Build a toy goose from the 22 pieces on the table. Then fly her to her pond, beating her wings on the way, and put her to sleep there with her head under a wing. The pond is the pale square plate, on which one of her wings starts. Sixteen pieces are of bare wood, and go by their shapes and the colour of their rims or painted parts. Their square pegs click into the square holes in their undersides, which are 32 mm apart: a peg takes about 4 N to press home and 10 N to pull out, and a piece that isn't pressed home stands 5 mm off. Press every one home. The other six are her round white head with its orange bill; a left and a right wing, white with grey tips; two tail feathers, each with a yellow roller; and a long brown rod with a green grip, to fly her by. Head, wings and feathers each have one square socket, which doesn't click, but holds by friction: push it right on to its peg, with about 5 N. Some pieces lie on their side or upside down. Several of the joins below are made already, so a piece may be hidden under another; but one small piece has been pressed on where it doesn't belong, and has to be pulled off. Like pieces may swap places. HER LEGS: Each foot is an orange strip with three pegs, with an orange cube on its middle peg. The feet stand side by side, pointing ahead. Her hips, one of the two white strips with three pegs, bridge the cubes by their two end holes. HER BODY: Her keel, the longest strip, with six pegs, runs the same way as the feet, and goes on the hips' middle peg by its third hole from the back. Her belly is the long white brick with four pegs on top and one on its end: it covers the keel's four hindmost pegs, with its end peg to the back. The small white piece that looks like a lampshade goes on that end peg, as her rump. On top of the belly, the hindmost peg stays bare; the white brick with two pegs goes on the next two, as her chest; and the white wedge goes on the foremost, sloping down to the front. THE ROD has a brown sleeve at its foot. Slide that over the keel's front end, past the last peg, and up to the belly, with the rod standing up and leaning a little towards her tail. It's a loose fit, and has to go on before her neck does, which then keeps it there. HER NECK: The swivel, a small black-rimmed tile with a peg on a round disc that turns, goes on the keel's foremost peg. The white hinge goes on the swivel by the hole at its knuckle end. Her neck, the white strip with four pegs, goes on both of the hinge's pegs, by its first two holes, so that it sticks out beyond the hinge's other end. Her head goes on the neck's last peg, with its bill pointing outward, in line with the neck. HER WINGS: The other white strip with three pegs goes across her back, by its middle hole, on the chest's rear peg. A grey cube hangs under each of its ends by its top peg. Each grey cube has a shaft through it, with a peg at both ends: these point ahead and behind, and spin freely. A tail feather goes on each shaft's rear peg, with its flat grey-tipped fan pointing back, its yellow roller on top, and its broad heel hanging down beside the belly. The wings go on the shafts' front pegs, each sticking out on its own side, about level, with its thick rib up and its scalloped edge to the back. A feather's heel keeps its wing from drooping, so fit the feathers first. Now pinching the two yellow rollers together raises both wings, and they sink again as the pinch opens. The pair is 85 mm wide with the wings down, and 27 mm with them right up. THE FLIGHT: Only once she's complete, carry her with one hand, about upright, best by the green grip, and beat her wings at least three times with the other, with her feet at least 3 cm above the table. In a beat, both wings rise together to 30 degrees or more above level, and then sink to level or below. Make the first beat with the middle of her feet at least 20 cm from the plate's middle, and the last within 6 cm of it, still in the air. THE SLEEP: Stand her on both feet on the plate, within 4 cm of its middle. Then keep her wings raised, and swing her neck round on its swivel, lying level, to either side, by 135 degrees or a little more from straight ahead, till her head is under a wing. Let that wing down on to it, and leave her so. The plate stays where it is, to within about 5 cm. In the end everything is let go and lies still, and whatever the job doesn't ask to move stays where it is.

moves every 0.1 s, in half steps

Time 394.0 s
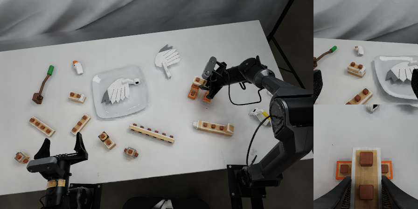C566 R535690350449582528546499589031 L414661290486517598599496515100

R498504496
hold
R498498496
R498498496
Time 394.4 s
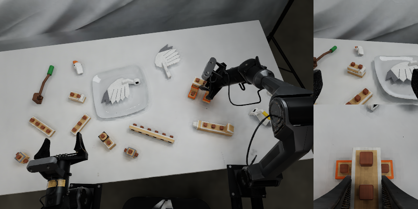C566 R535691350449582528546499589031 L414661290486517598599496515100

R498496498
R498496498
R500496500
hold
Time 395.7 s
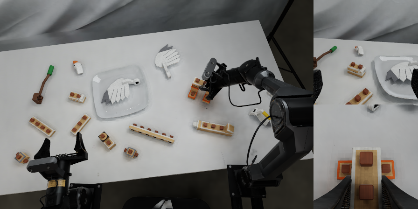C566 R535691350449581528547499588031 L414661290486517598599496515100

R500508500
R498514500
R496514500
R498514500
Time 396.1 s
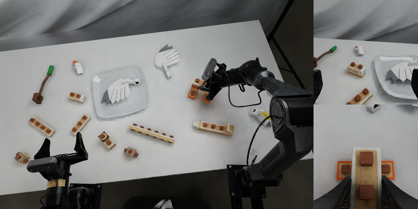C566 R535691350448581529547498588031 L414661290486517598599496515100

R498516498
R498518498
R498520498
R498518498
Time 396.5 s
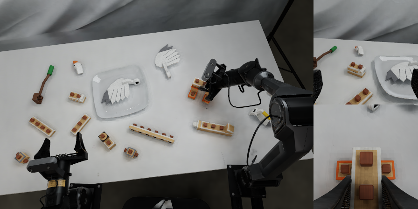C566 R535692350448581529547498588031 L414661290486517598599496515100

R498514498
R498512500
R498512500
R498510500
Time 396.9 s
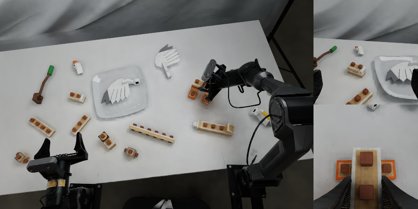C566 R535693350448581529547499588031 L414661290486517598599496515100

R500508500
R500506500
hold
hold
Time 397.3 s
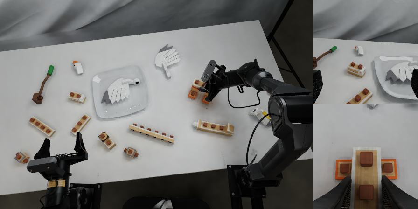C566 R535694350449581528547499588031 L414661290486517598599496515100

hold
R500502500
R502506500500500502490
R502512498498498502490
R502518496
R501518494
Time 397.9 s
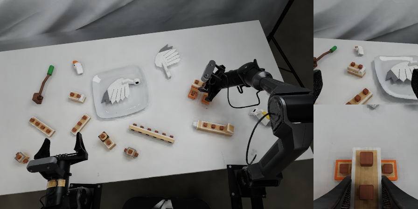C566 R535694350448581528546498589031 L414661290486517598599496515100

R503520490494500499490
R505524487492500497490
R505526487492500497490
R508528485492498497490
R508528485492498497490
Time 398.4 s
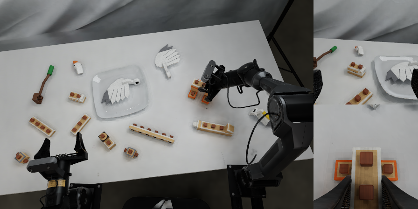C566 R535695350448581528546498589031 L414661290486517598599496515100

R506528485492500497490
R506524485492500497490
R506524485492500497490
R506526485492498497490
R506526485492498497490
R507524487492500497490
R506524485492500497490
R506524485492500497490
R499510492496500500490
R494496501498500502490
R499510494496498500490
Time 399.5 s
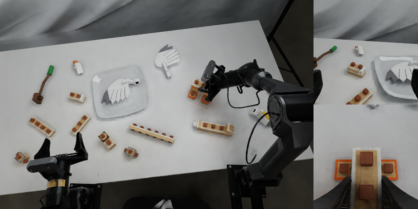C566 R535695350448581528546499589031 L414661290486517598599496515100

R503522488494498497490
R503526486494496495490
R504530482492496495490
R506534481490496495490
R506538479490496495490
R507542477489496493490
R509542477489496493490
R509544473489496493490
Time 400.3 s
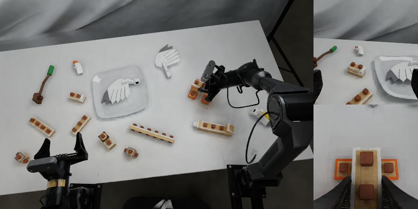C566 R535695350448581528546499589031 L414661290486517598599496515100

R509548469487494493490
R509546469487494493490
R507546471487494493490
R507546471487494493490
R507546471487494495490
R509546471488496495490
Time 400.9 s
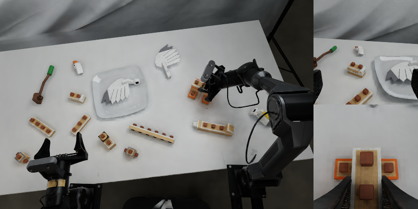C566 R535695350448581527546499589031 L414661290486517598599496515100

R509546471488494495490
R509546471489494493490
R507546469488494495490
R503520486494498497490
R498494504500502502490
R498498502500502502521
R500500500500502500521
R502502500500500500518
hold
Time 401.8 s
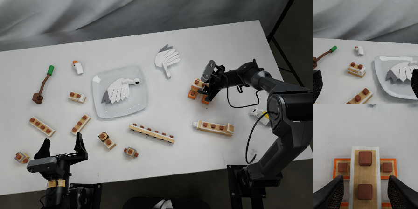C566 R535695350449581528546499589050 L414661290486517598599496515100

hold
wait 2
R519476490
R538450482
R543424470494504501500
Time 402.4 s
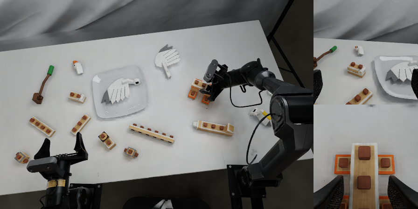C566 R538692349449581528546499589050 L414661290486517598599496515100

R540410464490508503500
R502434466477514506500
R469458473469520509500
R450478477463524510500
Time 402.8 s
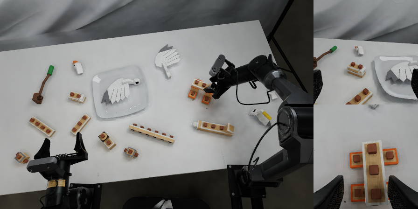C566 R538683345449583522554511584050 L414661290486517598599496515100

R440482476461526510500
R442484476461528506500
R444488474459528504500
R447492472460528502500
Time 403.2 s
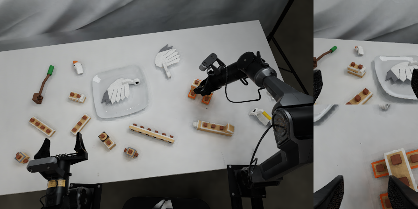C566 R529680342448585512565530570050 L414661290486517598599496515100

R449496470460528502500
R451498469460530498500
R453500467460530496500
R456502463460530494500
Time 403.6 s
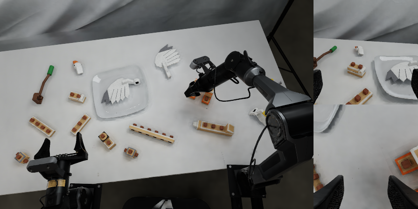C566 R520680338450587502576543549050 L414661290486517598599496515100

R458504461461528492500
R462508460461528490500
R464510460461528488500
R466512458461528486500
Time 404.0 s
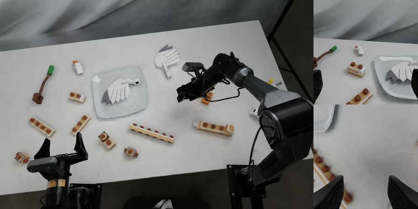C566 R514682332454588490584547527050 L414661290486517598599496515100

R468512458463528484500
R472514457464530482500
R475514455464530480500
R479516453466528476500
